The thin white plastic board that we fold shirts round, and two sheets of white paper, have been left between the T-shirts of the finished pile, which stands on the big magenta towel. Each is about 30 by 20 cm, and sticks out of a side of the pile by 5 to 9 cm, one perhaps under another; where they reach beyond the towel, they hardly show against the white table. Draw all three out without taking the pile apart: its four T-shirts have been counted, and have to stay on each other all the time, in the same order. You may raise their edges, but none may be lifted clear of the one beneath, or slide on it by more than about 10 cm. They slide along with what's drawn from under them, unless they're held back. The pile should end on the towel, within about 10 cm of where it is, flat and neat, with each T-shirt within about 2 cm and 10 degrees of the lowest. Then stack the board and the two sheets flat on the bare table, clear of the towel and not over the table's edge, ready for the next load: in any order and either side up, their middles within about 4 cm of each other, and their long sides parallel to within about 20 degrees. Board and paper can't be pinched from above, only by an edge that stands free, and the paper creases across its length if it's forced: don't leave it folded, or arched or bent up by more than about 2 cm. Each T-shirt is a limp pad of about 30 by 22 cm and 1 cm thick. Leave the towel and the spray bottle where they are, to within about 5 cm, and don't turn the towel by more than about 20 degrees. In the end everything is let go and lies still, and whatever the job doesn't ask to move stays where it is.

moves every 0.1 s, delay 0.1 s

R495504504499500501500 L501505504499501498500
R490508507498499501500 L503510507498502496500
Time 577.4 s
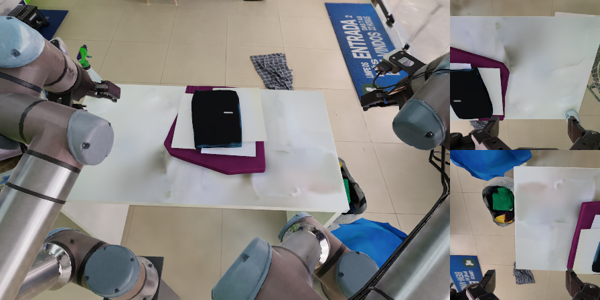C556 R605635372504587549400503502088 L421637379500587549400498503088

R477518517496499503491 L506523516495504491494
R466528525494498505491 L508534523492506486494
R451539536492497507482 L512548534489508480487
R440549544490496508482 L514559542486510476487
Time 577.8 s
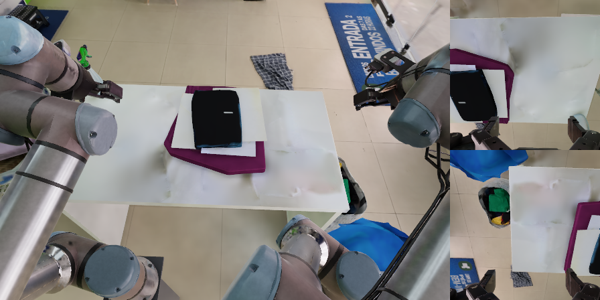C556 R599640376501589546400500501082 L423643383509589545400507507083

R431556550489496509479 L516568548485511472486
R425560554488495510482 L517573552484512470487
R421562556487495510479 L518576553483512468485
R420563556487495511482 L518576554483513468487
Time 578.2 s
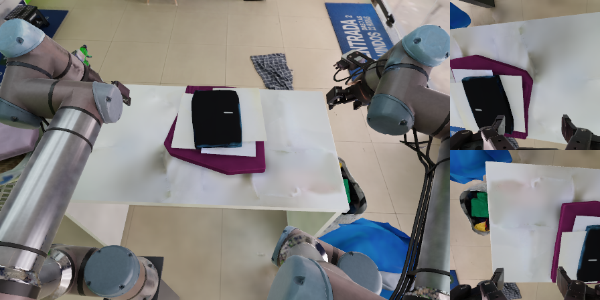C556 R583653389491592538400492497064 L427660394533590530406530513070

R419563557487495511479 L518576555483513467485
R419563557487495511482 L517576555483513467486
R418563557487495511478 L517576556483512467485
R419563557487496511481 L517576555482512467487
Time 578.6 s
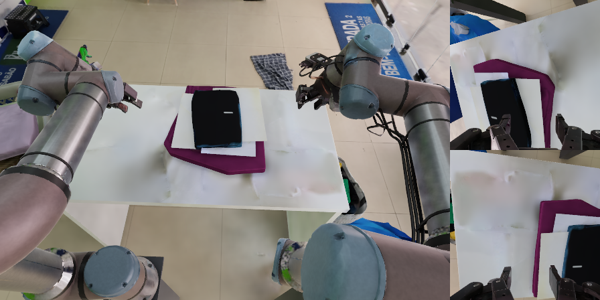C556 R564668403481595527402482495046 L432678407558580512419556517056

R419563557487496511479 L517576556482512467485
R419563557487496511482 L517577556482512467486
R419563558487495511479 L517577556482512467485
R419563558487495511482 L517577556482512468487
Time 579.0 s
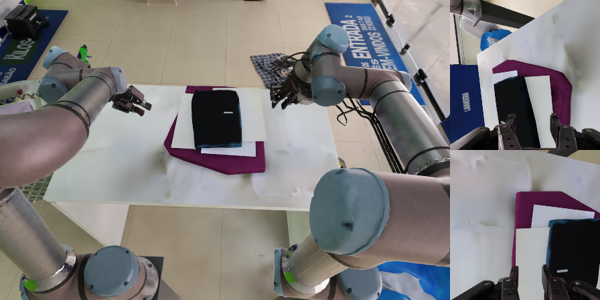C556 R545683417472595516404472494028 L436696420578562493439578514043

R420564557487495510478 L520575552484512470485
R422564556487495510481 L522572549485511472486
R430565549489496509482 L525564540487509476491
R439565542490496508485 L527555532489507480493
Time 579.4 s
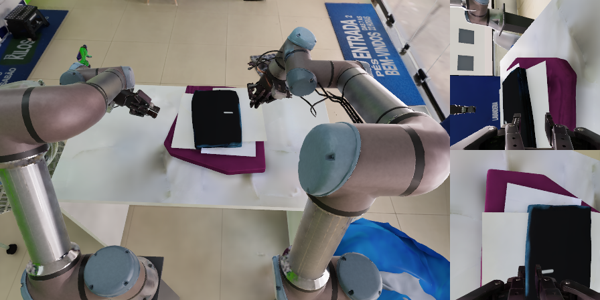C556 R527698431463593504407463493009 L441714432589539477461592507029

R454562531492497506492 L525542521493505487500
R467558523495498504495 L522530513495503491500
R479548514497499503500 L516519507498501495500
R488539508 L511511504
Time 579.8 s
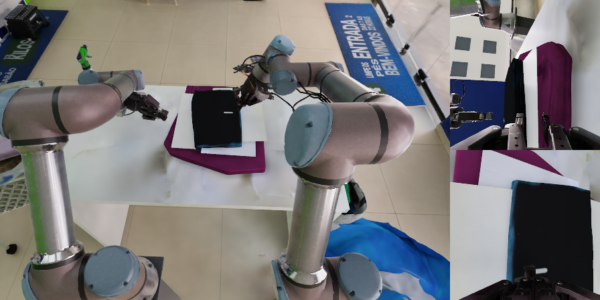C556 R517713438458591498409458494000 L447723437592528471472596502027

R493527504 L506506502
R496519502 L503503501
R498512500 L502502501
R499507500
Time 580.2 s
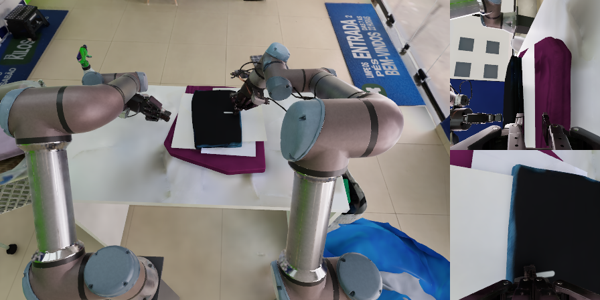C556 R515719439458591497410458494000 L448725438592527471473596502027

R499505500
R499504499
R499503499
R499503499
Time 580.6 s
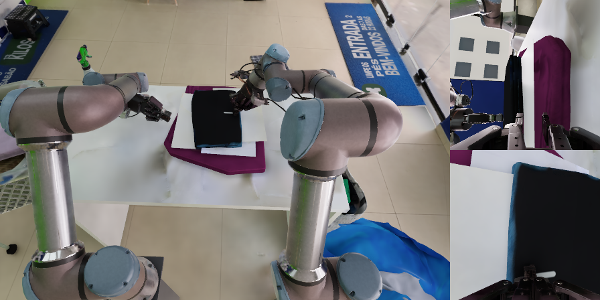C556 R515719440457590498410457494000 L449725438592526471473596502027

R499503499
R499503499
R499503499 L503500500
R499503499 L507501499
R499503499 L515502499
R499503499 L522503499500501500500
R499503499 L527502499
R499502499 L529501499
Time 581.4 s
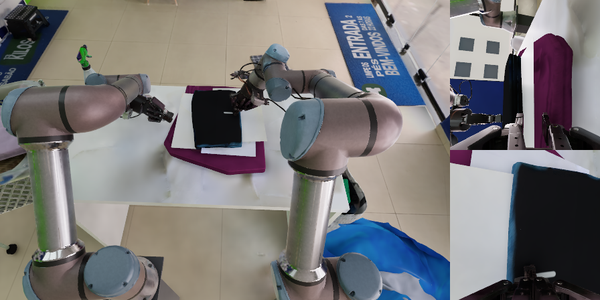C556 R515719440457590498410457494000 L452726437592527471473596502027

R499502499 L525500499
R499502499 L521499499
R499502499 L514497500500500500474
R499502499 L509495500500500500474
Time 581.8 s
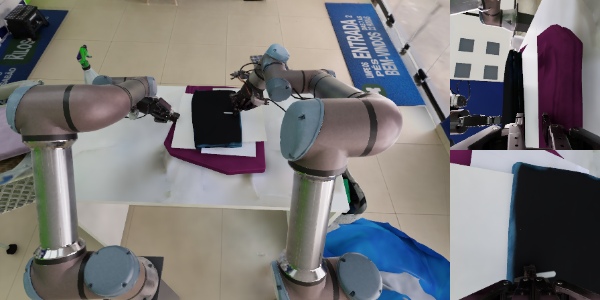C556 R515719440457590498410457494000 L458726437592527470473596502027

R499502499 L505492500500500499474
R499502499 L503489500
R500502499 L499484501500500496487
R499502499 L495479501500500495500
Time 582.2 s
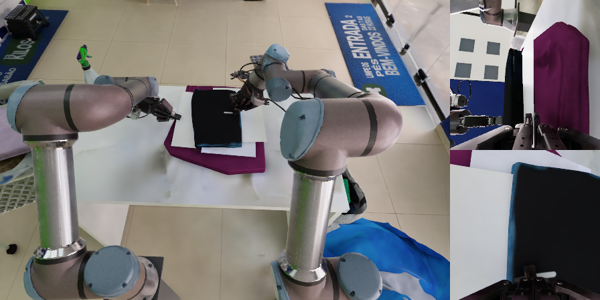C556 R515719440457590498410457494000 L459725437592526470473596501004

R499502499 L485478502500500494500
R499502499 L475479502500500494500
R499502499 L458484503500500496498
R500503499 L445489503
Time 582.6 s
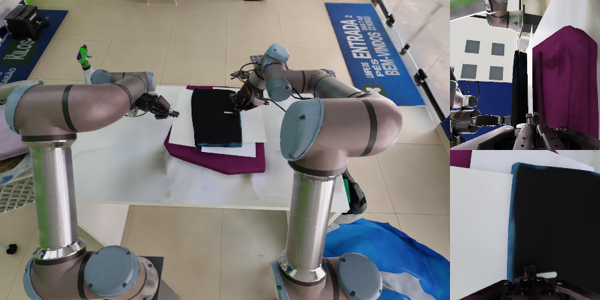C556 R515719440457590498410457494000 L455720437593521470478598501002

R500502499 L430492503
R500502499 L420494503
R500502499 L419495503
L421496503
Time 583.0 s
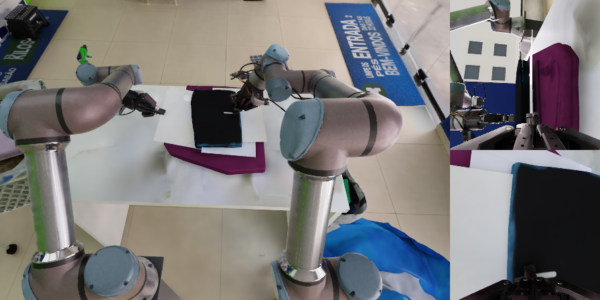C556 R515719440457590497410457494000 L439718438593521470479598501002

L435497502
L447498502
L465499501
L478499501
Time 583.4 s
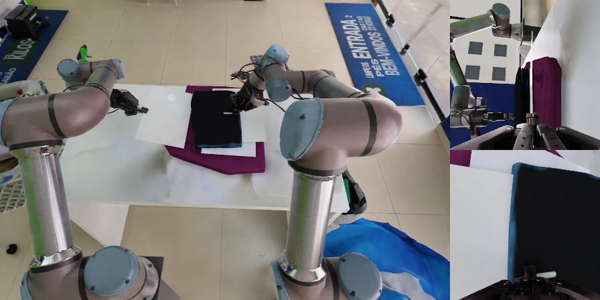C556 R515720439457590497410457494000 L424718439593520470479598501002

L488499500
L494499500
L497500500
hold
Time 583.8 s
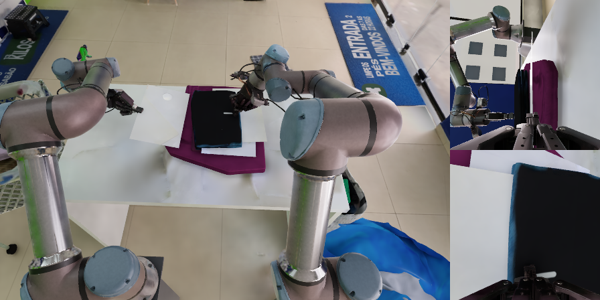C556 R515720439457590497410457494000 L421717439593520470479598501002

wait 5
L494499496500499500499
L488498493500498501499
L473497483500497503499
L460494475500495505499
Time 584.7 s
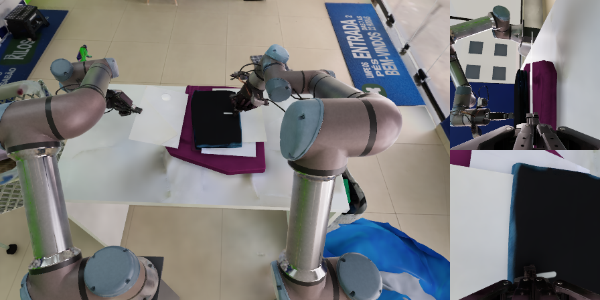C556 R515720439457590497410457494000 L419718438593521471479598501002

L442493464500493507499
L429492455500492509499
L419494448500491510499
L413496444500490511499
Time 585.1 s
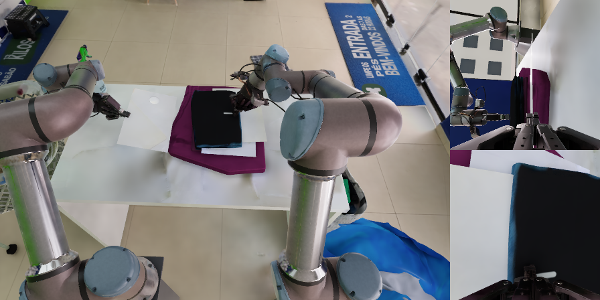C556 R515720439457590497410457494000 L405716429594526476473596500001

L411500443499490511499
L410504442499489511499
L416512446499490510499
L423518450500491510499
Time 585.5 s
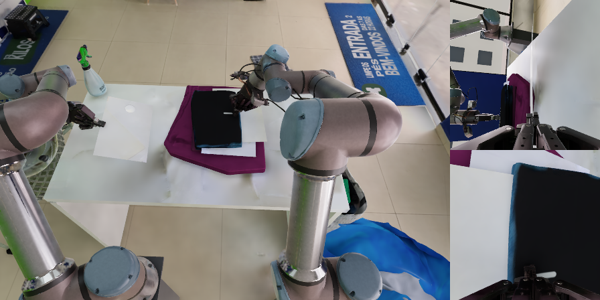C556 R515720439457590497410457494000 L383717416593534484465593497001

L437527460500493510514
L450534469500495510500
L464540479499497512518
L475545487498498514518
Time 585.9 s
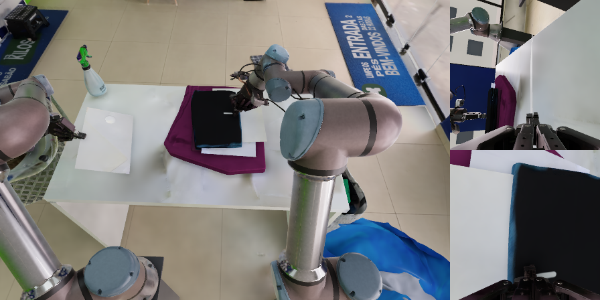C556 R515720439457590497410457494000 L368723407590542489457590495012

L484544492497499516514
L489542496497499517511
L493533498498499516508
L496524500498500514508
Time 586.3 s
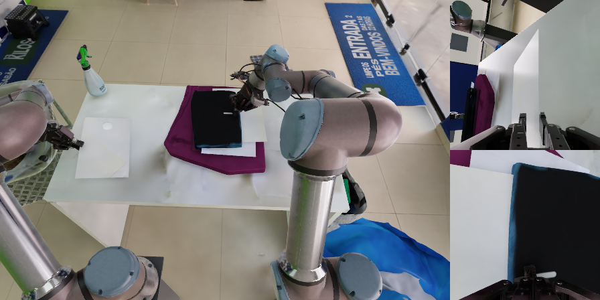C556 R515720439457590497410457494000 L364734405584553489446584492025

L498515500499500510500
L499509500499500506500
L500504500500500503500
hold
